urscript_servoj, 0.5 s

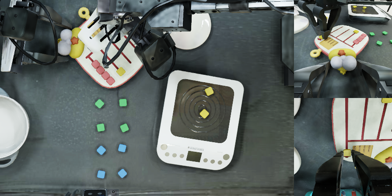R joints -4 23 8 -1 56 -135, 31 -30 34, 2 4 -100, -68 73 1, 13. L joints 5 19 58 16 -49 -7, -11 59 18, -15 -87 -47, -99 14 5, 54. Camera -114 -1 884, 0 -11 -99, 0 -99 11
servoj([-0.0658, 0.3937, 0.1366, -0.0158, 0.9858, -2.3578]) # right
rq_move(203) # right
servoj([0.0886, 0.3353, 1.0078, 0.2804, -0.8621, -0.1189]) # left
rq_move(36) # left

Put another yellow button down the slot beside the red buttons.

servoj([-0.0377, 0.3567, 0.2029, -0.0184, 0.9583, -2.3335]) # right
rq_move(255) # right
rq_move(197) # left
